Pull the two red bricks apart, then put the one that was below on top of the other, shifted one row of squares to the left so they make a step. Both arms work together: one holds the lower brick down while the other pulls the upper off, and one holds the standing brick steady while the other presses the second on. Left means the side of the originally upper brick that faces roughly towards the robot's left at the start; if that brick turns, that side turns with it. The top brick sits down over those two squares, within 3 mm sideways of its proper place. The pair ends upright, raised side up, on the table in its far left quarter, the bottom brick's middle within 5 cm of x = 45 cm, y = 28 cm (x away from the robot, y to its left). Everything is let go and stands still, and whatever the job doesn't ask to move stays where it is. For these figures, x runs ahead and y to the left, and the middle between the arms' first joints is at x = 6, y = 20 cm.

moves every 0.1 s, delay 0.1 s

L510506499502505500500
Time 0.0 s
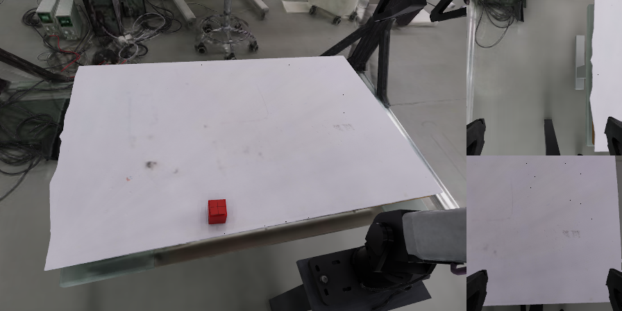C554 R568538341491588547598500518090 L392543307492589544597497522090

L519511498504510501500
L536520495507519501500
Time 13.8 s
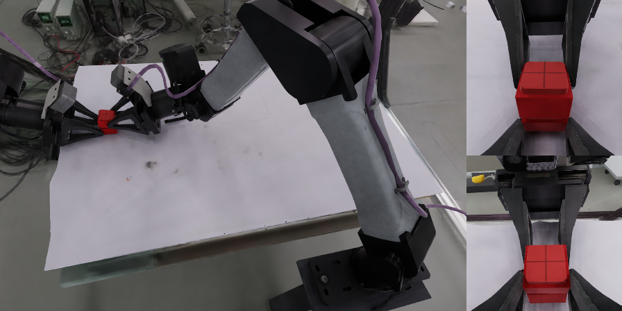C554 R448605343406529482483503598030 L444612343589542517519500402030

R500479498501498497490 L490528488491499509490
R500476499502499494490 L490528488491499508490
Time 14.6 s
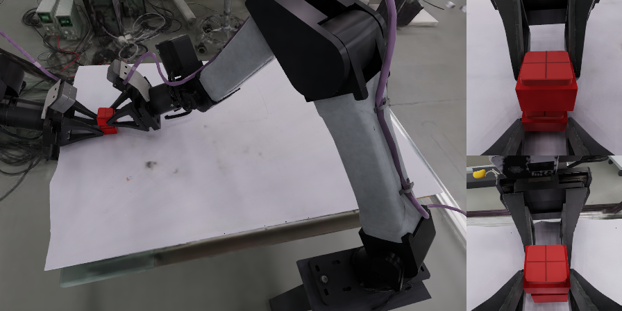C554 R449604343408535481482506598030 L444612343589542517519500402030

R499484502504500502490 L490528488490499509490
R499487501503499502490 L490528488491499509490
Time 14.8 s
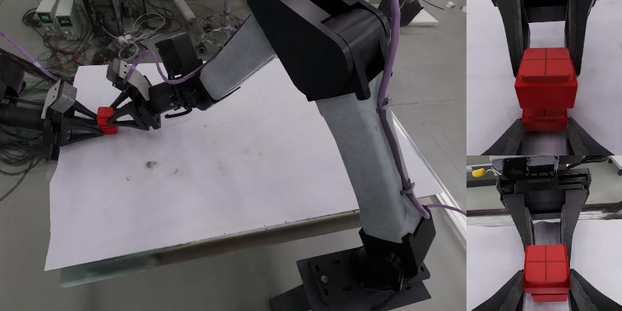C554 R449601344408535482482504598030 L444612343589542517519500402030

R499493500 L490528488491499509490
L490528488490499509490
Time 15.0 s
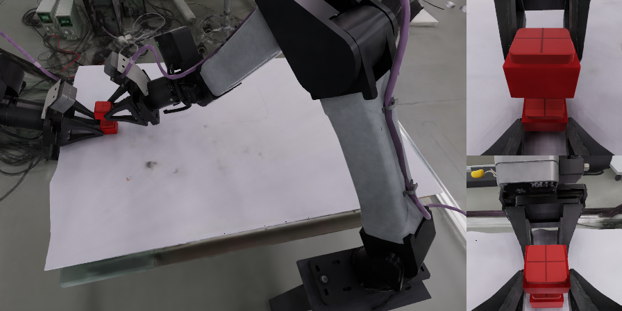C554 R448599344408534482482502598030 L444612343589542517519500402030

R501502499 L490528488490499509490
L490528488490499509490
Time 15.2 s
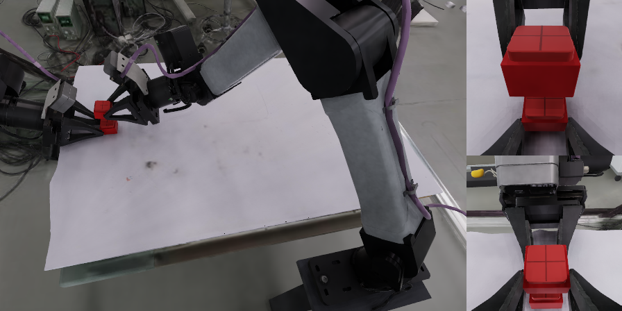C554 R449599344408534482482502598030 L444612343589542517519500402030

L490528488491499509490
L490528488491499509490
R509501501500500497490 L493521491493499506490
R518502503500500494490 L496514494495499504490
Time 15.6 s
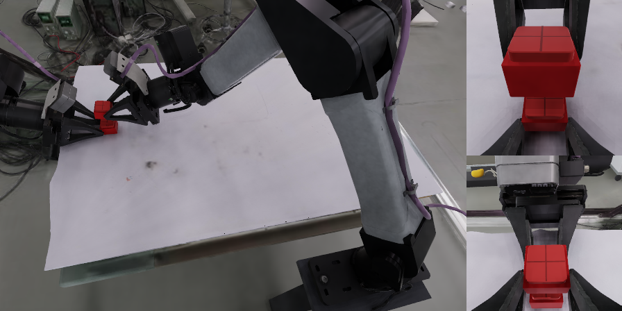C554 R449599344408535482482502598030 L444612343589542517519500402030

R527505505500500490490 L498507497498500502490
R533508507500500487490 L501501500500500500490
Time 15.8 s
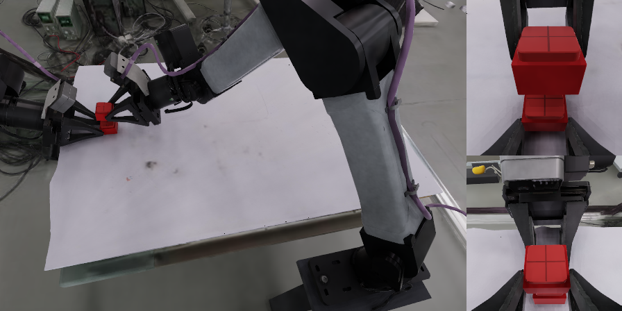C554 R451599343409537481480502598030 L444612343589542517519500402030

R531519506499501486490 L500496500499500502490
R526529503499501486490 L499491499498500504490
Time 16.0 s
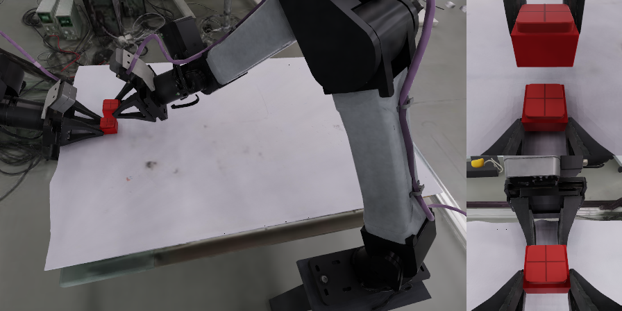C554 R455599345411542482481502598030 L444612344589542518519501402030

R516533500499501489490 L498483499497499507490
R510533500499501493490 L498474499496499510490
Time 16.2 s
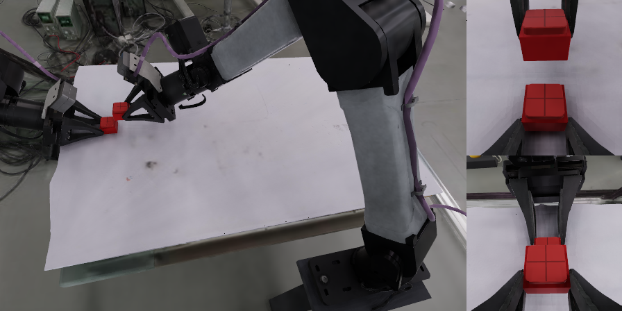C554 R458602345414547482481503598030 L444611343588544518519500402030

R507531501499501495490 L499470499495499512490
R507533501498501496490 L502467500495499512490
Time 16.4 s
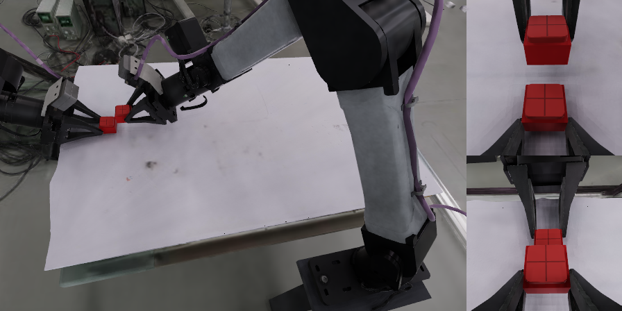C554 R458603345414548482481502598030 L443609343585550517520500402030

R506532501498501496490 L504473502496499509490
R506529501498501497490 L506480501496499507490
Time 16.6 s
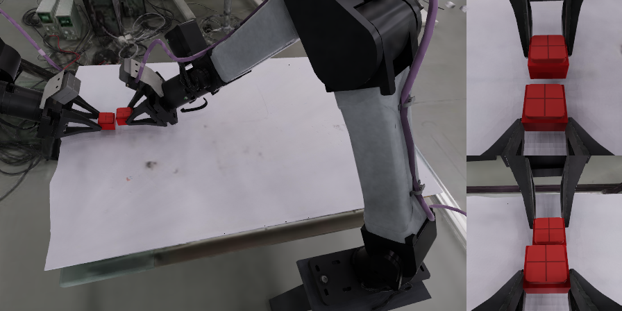C554 R458605345414548481480503598030 L444606344582555516519500402030

R506525501498502497490 L505487500496499504490
R505522501498502497490 L503490501497499502490
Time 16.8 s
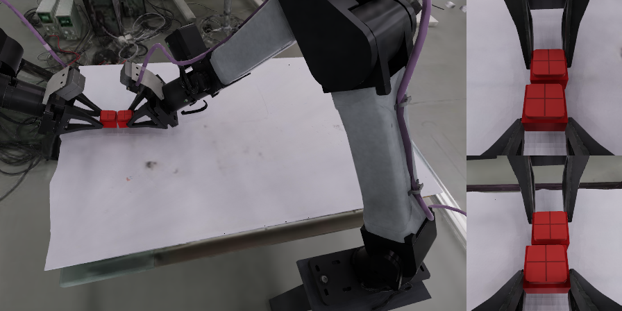C554 R458606345414548482480503598030 L445607343580558515519498402030

R506522501498502497490 L502487502
R506522500497501497490 L501486503
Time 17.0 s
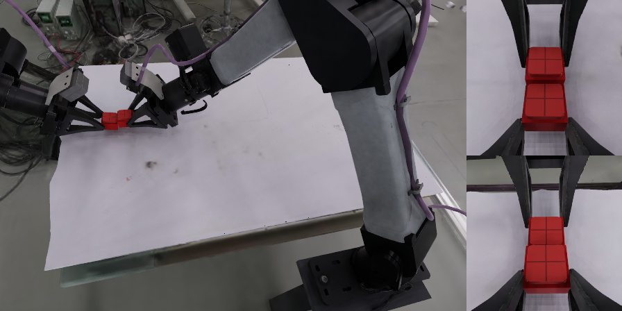C554 R458606345414548482481502598030 L445607343579559514520497402030

R506522500497501497490 L501485503
R506522500497501497490 L501485503
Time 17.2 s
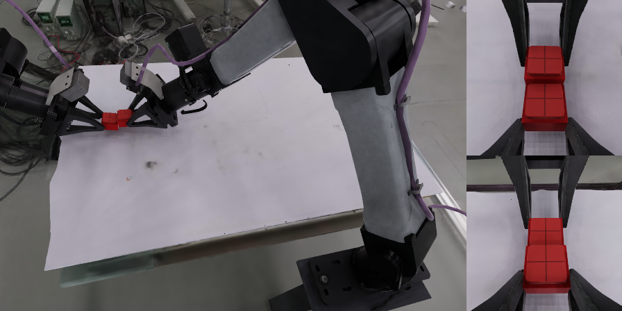C554 R458606345414548482481502598030 L445607343579559515520497402030

R506519499497501497490 L502485502
R505512500 L501485502
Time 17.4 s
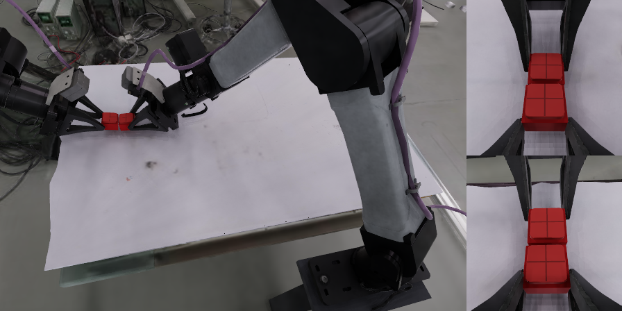C554 R459610345415550481481505598030 L445607343579559514520497402030

R503504501 L501486502
R502502501 L501488501
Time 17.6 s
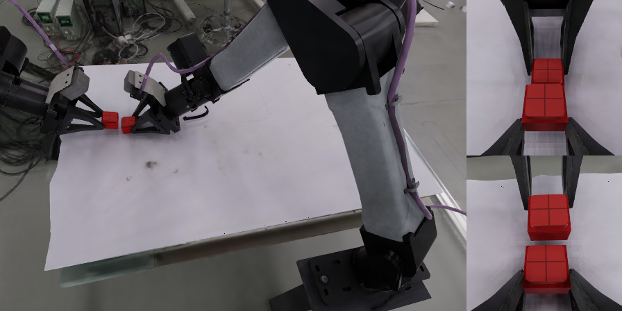C554 R459611345415550481481505598030 L445606344579559514520497402030

R501502500 L501491501
R501502499 L501495500
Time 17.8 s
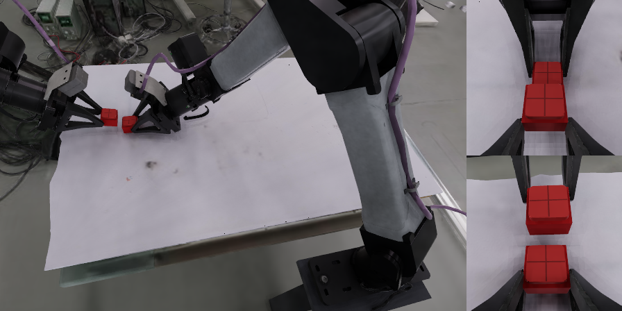C554 R459611345415550482481505598030 L445604344579559515520497402030

R501502499 L501498500
R501502499
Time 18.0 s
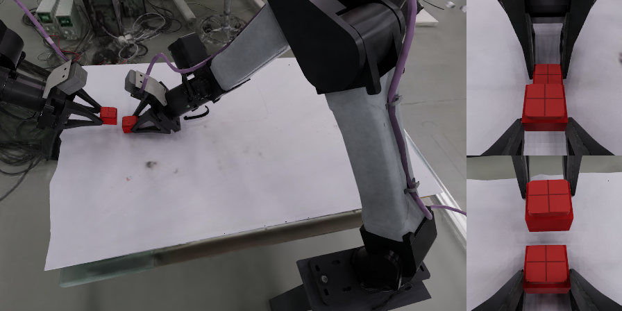C554 R459611345415550482481505598030 L445604344579559515520497402030

R501502499
R501502499
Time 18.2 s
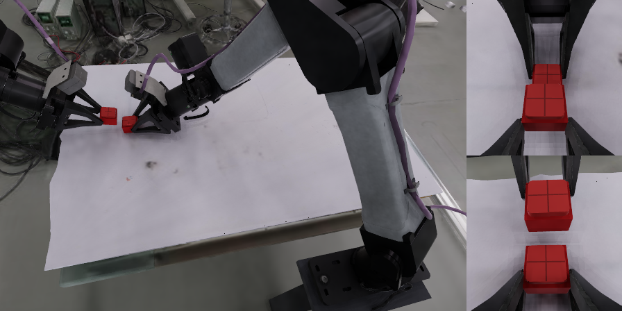C554 R459611345415550482481505598030 L445604344579559515520497402030

R501502499
R501502499
R501502499
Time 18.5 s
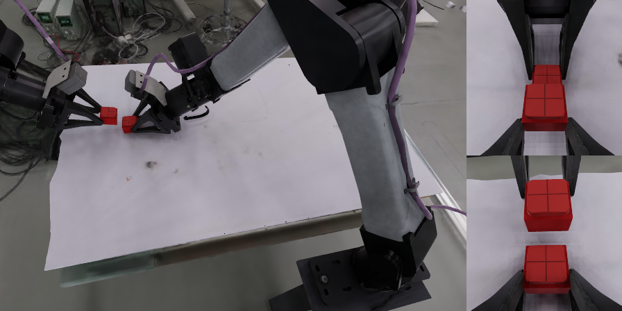C554 R459611345415550482481504598030 L445604344580559515520497402030

R501502499
R501502499
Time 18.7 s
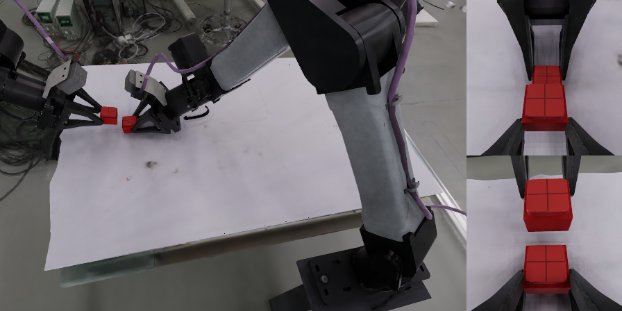C554 R459611345415550482481504598030 L446603344580558515520497402030

R501502499
R501502499
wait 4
L505498501501501498490
L509496501501501496490
L511495502502501495490
L511497502501500496490
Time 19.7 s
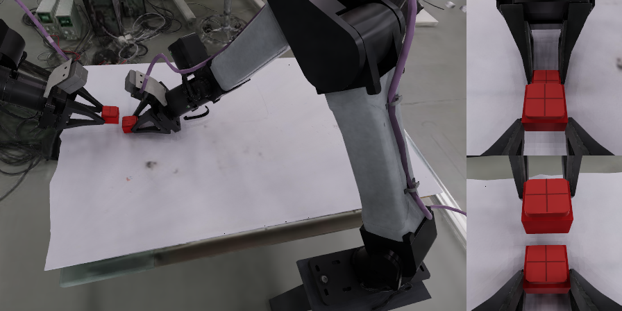C554 R459611345415550482481504598030 L447602344581556514519497402030

L510499501
L509501500
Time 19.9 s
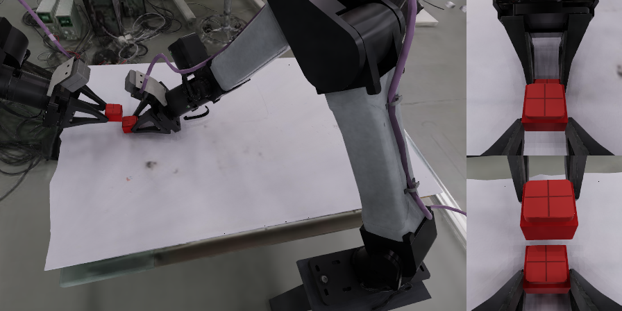C554 R459611345415550482481504598030 L449602345582555515519498402030

L509502499
L507503498
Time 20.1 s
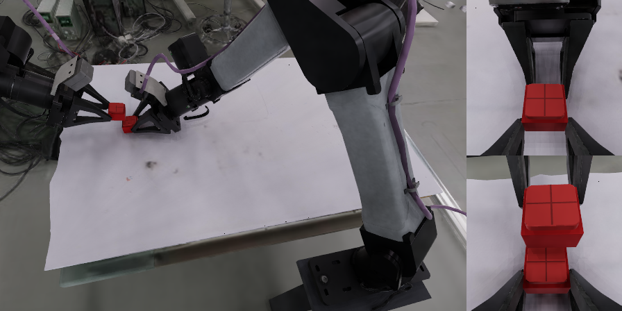C554 R459611345415550482481504598030 L450602345582555515519498402030

L504504498
L502505497
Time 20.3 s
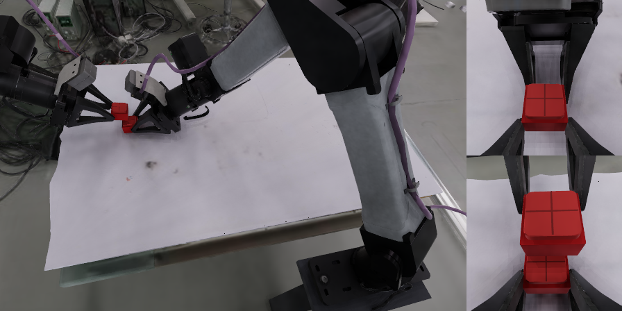C554 R459611345415550482481504598030 L451602345582555515519498402030

L501504497
L501504496
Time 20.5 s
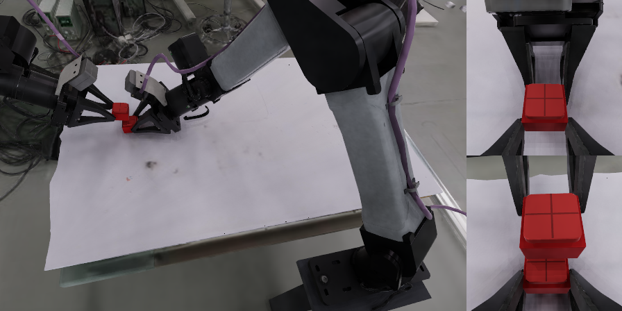C554 R459611345415550482481504598030 L452602346582555515520498402030

L501504496
L500504496
